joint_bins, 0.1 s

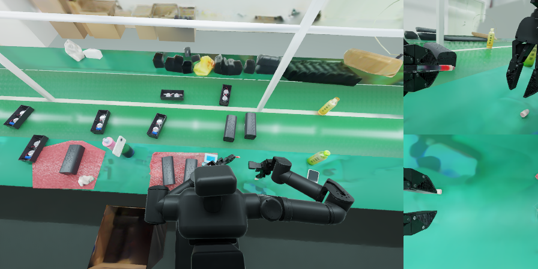R joints 73 -83 -40 -137 -3 44 50, 255 -365 69, 0 7 -100, 100 -10 0, 32. L joints -7 17 -57 -107 -72 8 -24, 359 -189 121, 54 -76 -36, -34 20 -92, 11. Camera -43 37 1244, 46 0 -89, 0 -100 0

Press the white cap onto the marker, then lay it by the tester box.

130 129 129 127 130 132 126 77 128 128 128 128 128 128 128 0
